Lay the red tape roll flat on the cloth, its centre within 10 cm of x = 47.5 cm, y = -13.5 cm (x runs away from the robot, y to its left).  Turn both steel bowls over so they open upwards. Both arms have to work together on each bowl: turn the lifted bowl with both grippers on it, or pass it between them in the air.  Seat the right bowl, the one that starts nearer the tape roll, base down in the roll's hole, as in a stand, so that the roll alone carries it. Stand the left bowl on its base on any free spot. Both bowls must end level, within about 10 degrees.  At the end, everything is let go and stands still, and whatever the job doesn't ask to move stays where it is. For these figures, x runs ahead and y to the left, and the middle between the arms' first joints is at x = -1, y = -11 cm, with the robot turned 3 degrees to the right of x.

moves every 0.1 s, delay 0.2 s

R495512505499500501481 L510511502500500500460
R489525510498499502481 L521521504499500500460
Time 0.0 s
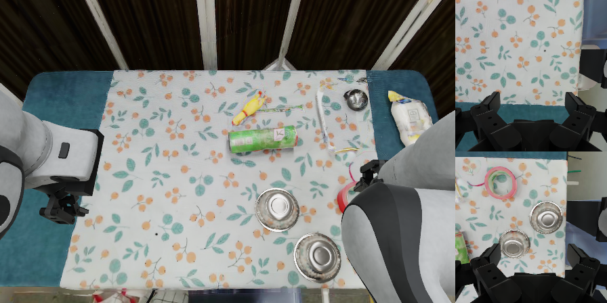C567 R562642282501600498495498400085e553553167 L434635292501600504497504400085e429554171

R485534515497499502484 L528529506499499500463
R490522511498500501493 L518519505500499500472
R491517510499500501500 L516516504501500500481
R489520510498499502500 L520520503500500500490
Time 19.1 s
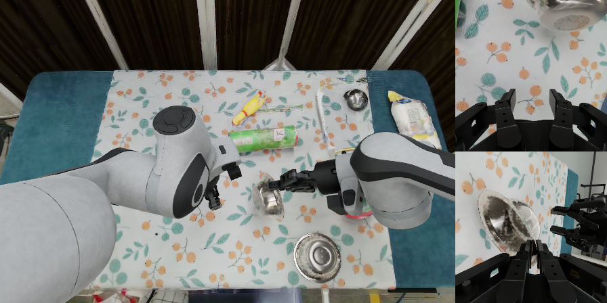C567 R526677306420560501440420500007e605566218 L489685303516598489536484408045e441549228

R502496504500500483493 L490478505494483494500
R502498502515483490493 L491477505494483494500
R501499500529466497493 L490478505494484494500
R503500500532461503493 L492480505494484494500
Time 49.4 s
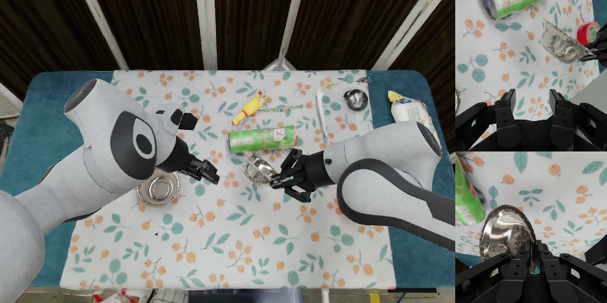C567 R527676308436577501517516403007e615574215 L488666308553584490579447469045e436547217

R502499500520475501493 L507499501496489497500
R502499500520476501493 L506499501497489497500
R501499500521474501493 L507499500496489497500
R501499500522473500493 L507499500496489496500
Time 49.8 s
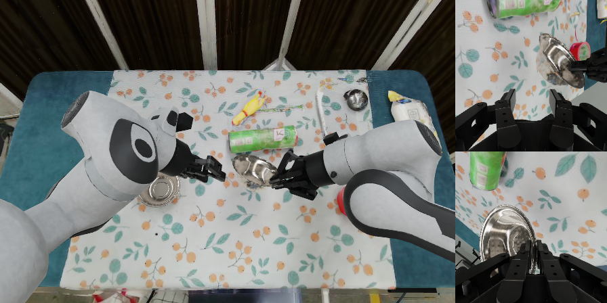C567 R527676308436577501555547431007e623583214 L491665308559580495579441488045e436547216

R502499500527468500493 L504500500498494498500
R502500500531462500493
R502500499518478501493
R503500501503495501493
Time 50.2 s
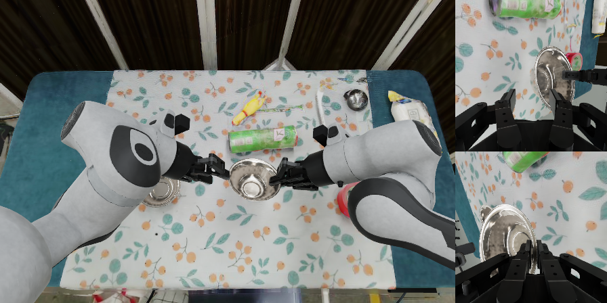C567 R527676308436577501574562475007e628591213 L493665307563577499577437499045e436546215

hold
hold
hold
hold
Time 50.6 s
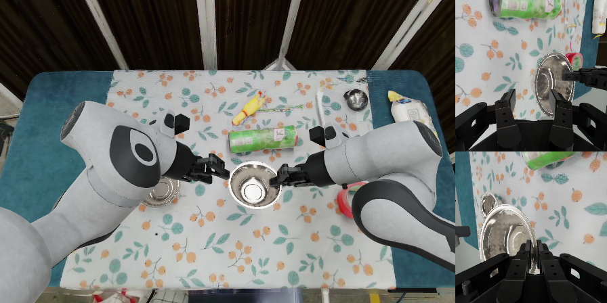C567 R527676307435576501576565500007e631598212 L493665308563578499578437499045e436546215

hold
hold
hold
hold
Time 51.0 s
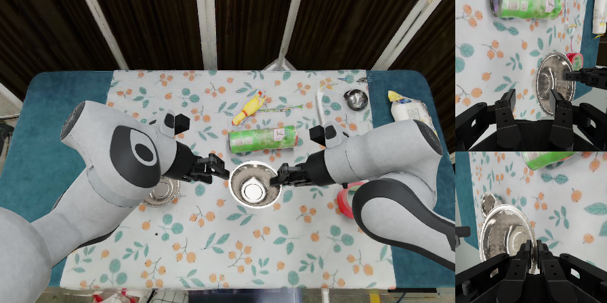C567 R528676308435576500576565499007e631597212 L493665308563578499578437499045e437547216

hold
L507505499494500502500
L514510498489500503500
L518512499488501503500
L514510500492500502500
L509507498494500502500
L507504498496500501500
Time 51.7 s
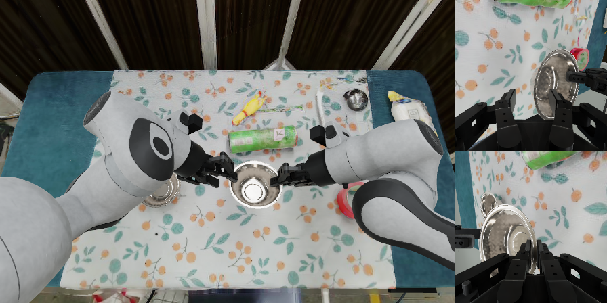C567 R528676307435576500576565499007e631597212 L498669307560579489580441507045e438548222

L506504500
L505505500
L505506499
L506505499
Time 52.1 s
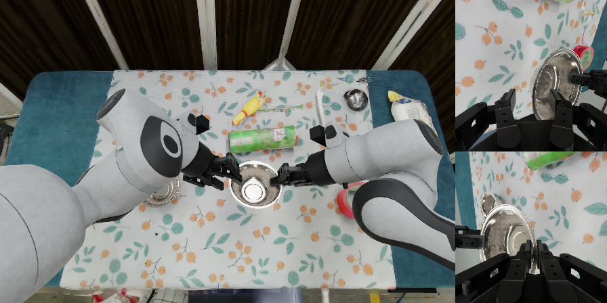C567 R528676307435576500576565499007e631597212 L501671306558580485581443510045e439548226

L506505499
L504504500
L503502500500500500460
L501500501500500500460
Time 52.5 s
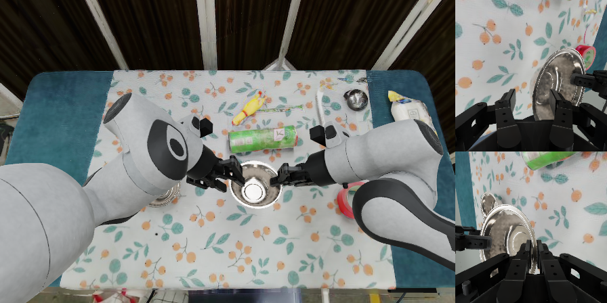C567 R528676307435576500576565499007e631597212 L502674305558580485581443510045e439549228

L501498501500500499460
L501499500500500499466
L501499500500500500475
L500499500500500500484
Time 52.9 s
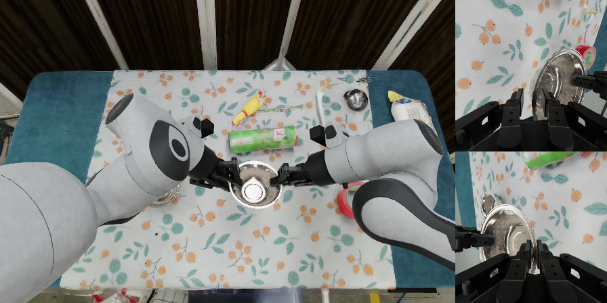C567 R528676307435576500576565499007e631597212 L503674305558580485581443510020e439549228

L499500500500500500491
L499500500500500500491
L499500500500501500491
hold
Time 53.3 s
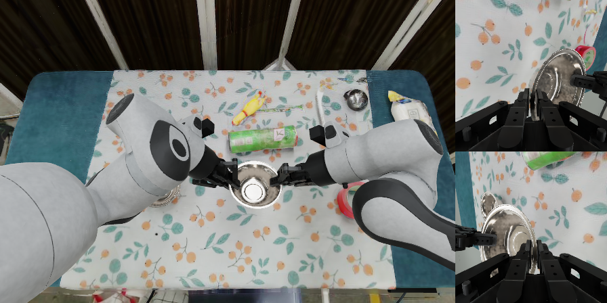C567 R528676307435576500576565500007e630597212 L503674305558580485581443511009e439549228

hold
hold
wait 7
R501501500500500500535
R501501500500500500535
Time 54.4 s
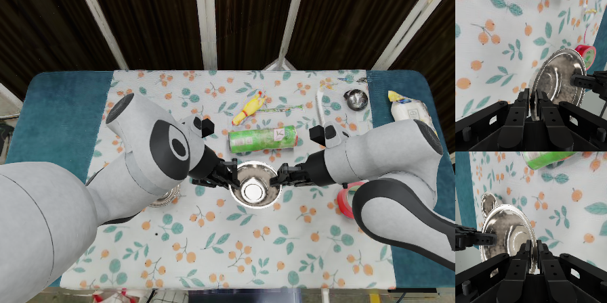C567 R527676307435576500576565499007e630597212 L503674305558580485581443510009e439549228

R501501500501500500533
R499500500501500500524
R498500500500500500515 L502499500
R499500500500500500507
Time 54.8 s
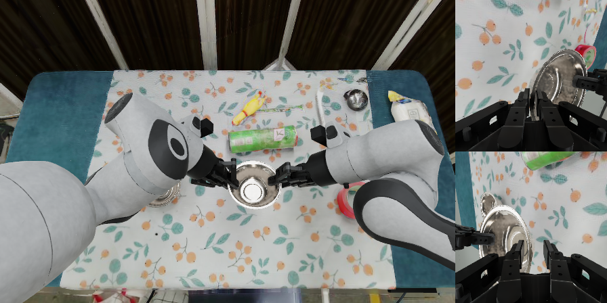C567 R528676308435576500576565500031e631597212 L502674306558580484581443510008e439549228

hold
hold
hold
hold
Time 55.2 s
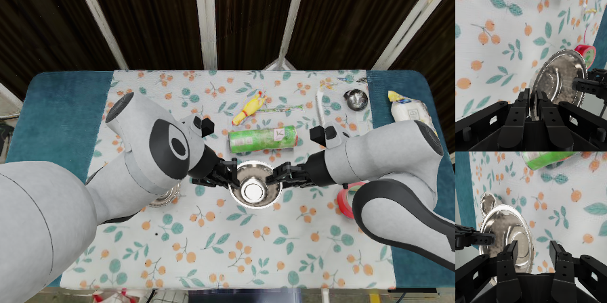C567 R528676307435576500576565500042e631597211 L503674306558580484581443510008e439549228

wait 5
R509489500
R519477500
R527469499
R519480497
R519495497499499496506
R526504498499499492506
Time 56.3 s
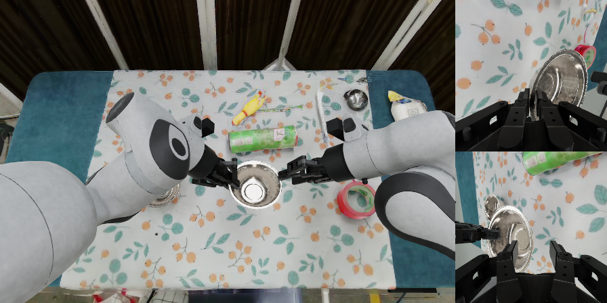C567 R535668308435576501576565499042e631597205 L503674306558580484581443510008e439549228

R538504500500500490505
R538506498500500490500 L486503501502499499491
R534512497500500490500 L471505502503499499491
R533514498500499489500 L462507502504500498491
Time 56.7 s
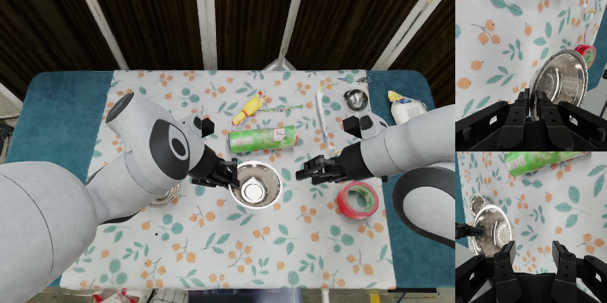C567 R545668308442582501582558499048e630594201 L503674306558580484581443510008e439549228

R521509500500499493500 L478503502
R523509499500500493500 L481503502502500498491
R528512499500500492500 L475504503504500499491
R537515498500500489500 L463506503505500498491
